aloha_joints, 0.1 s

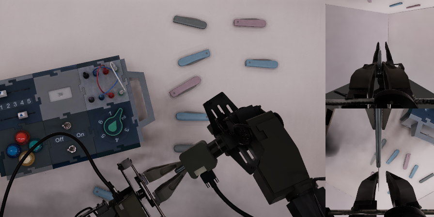R joints 17 -1 28 -2 65 -101, 297 -202 176, -4 -2 -100, 86 51 -5, 18. L joints -60 23 52 1 -75 0, 236 -112 192, 50 -87 -2, 87 50 -1, 8. Camera 301 -4 844, 8 -11 -99, -4 -99 11
[-1.040, 0.404, 0.910, 0.017, -1.308, -0.001, 0.12, 0.305, -0.016, 0.495, -0.036, 1.140, -1.766, 0.27]

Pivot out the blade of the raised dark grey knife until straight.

[-1.041, 0.399, 0.905, 0.010, -1.319, -0.001, 0.00, 0.304, -0.013, 0.500, -0.032, 1.150, -1.766, 0.29]
